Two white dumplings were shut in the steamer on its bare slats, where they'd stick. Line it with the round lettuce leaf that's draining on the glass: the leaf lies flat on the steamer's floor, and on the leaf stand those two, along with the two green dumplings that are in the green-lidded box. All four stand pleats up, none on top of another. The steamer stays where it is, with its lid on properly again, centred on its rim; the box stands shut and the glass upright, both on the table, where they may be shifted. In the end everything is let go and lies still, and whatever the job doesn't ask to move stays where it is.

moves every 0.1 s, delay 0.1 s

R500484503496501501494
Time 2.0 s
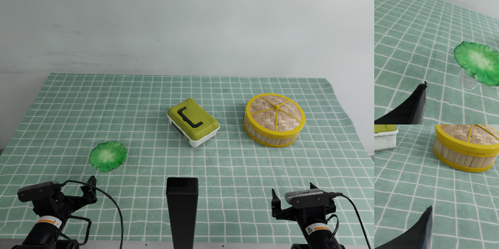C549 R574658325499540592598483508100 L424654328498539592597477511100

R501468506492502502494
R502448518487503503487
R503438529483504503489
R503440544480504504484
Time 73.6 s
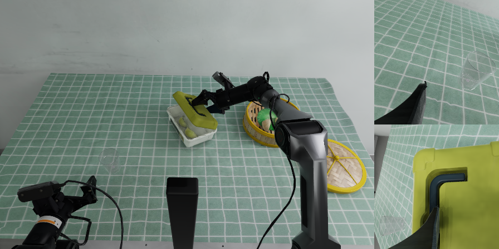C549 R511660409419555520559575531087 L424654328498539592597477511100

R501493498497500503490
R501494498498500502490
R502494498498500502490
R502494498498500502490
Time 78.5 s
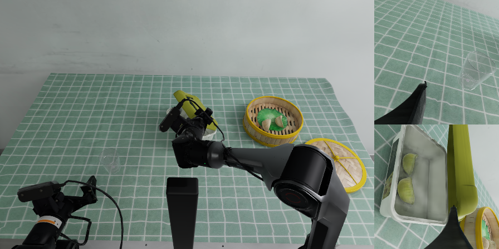C549 R509645378516549586558425532055 L424654328498539592597477511100

R500505499501499497500
R500505499500500497500
R500504499
R499502499
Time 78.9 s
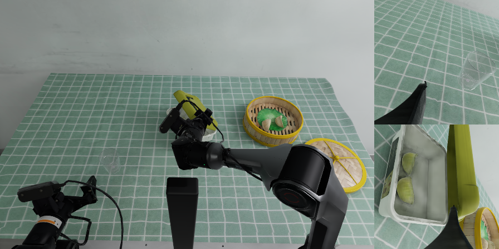C549 R509646378517548586556423532055 L424654328498539592597477511100

hold
hold
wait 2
R497504504499501501500
R494509508499502503500
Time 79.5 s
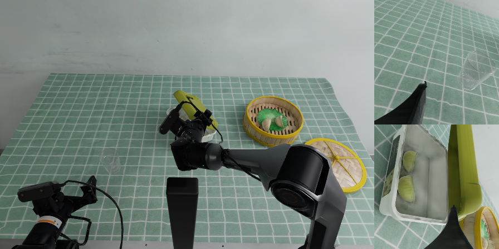C549 R508647378517548586555423532055 L424654328498539592597477511100

R497513515499502503500
R500514520499501503500
R504512523
R503510523
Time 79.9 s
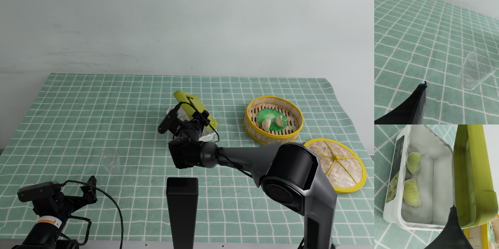C549 R508652383518549585556424532055 L424654328498539592597477511100

R501505515
R499502509
R499499505500500502484
R499498504500500502484
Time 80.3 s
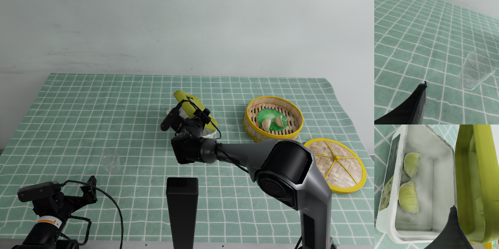C549 R508653386518549585556424532047 L424654328498539592597477511100

R500498503500500502480
R500499503500500502487
R503496504498500506494
R506492505495500510500
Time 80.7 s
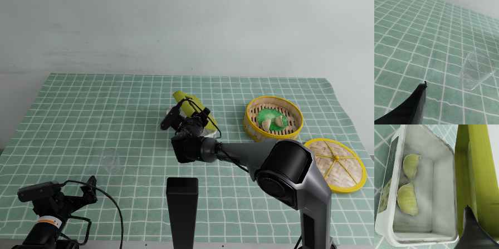C549 R509653387517549585557425532028 L424654328498539592597477511100

R510487506492500516500
R513483506489500519500
R515482507488500522500
R516482507488500523500
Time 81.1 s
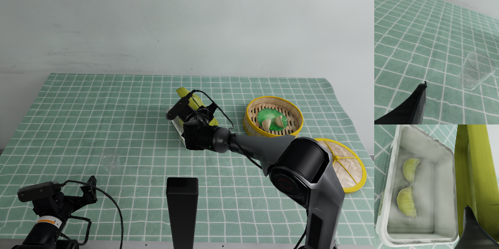C549 R513649389507560579571441539028 L424654328498539592597477511100

R516483508489499523500
R516485508489499523500
R515487509489499524500
R515488509489499524500
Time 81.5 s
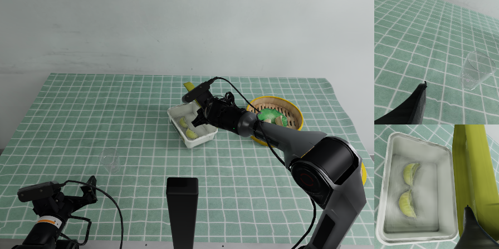C549 R521646393490571569584469544028 L424654328498539592597477511100

R514490508489499524500
R514491508490499524500
R514493508490499524500
R514495508490499524500
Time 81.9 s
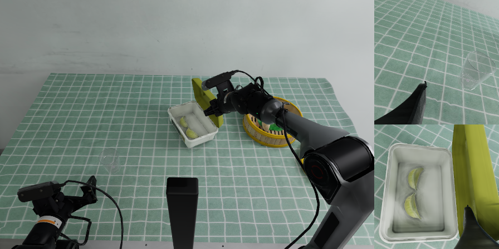C549 R527645396475575561589493545028 L424654328498539592597477511100

R513497508490499524500
R511499509490498523500
R508499507492498519500
R505499505494498515500
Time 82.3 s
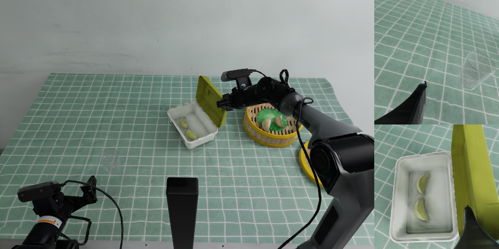C549 R533645399457573553588521544028 L424654328498539592597477511100

R500498503497499509500
R497497501499499505500
R495496500500499503527
R495496499500499502527
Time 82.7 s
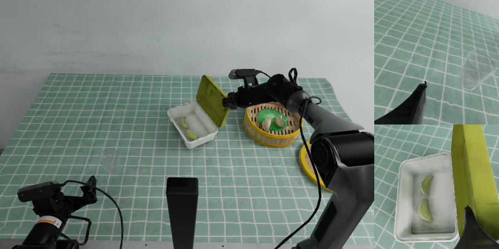C549 R534646399452571551586527543046 L424654328498539592597477511100

R495496499500499502514
R496498499
R503491493
R511484486
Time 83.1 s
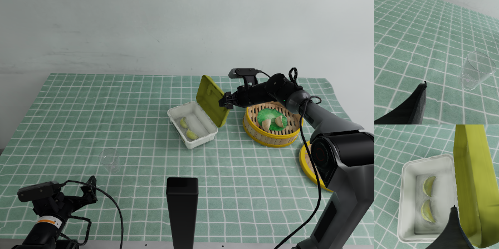C549 R534644399450571550585529543054 L424654328498539592597477511100

R517480482
R520478480
R514486486
R508494491
